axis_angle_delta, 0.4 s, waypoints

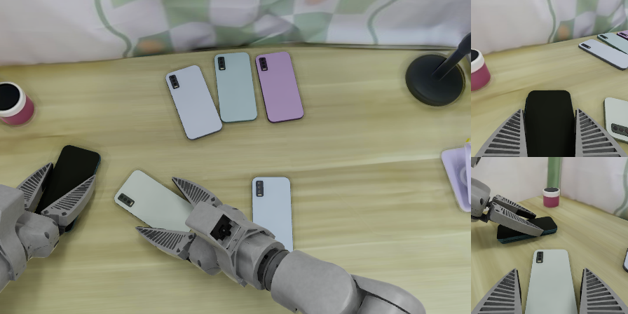R 410 115 41, 46 70 -55, 83 -56 -1, 91. L 468 281 26, 76 -24 -61, -29 -96 1, 71. Camera 255 13 773, 31 -3 -95, -2 -100 3

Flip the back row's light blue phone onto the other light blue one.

right position: 0.0 0.0 0.0; gripper: 9.2
left position: 0.2 0.3 0.2; rotation: 0.40 -0.83 0.38 0.6; gripper: 5.3
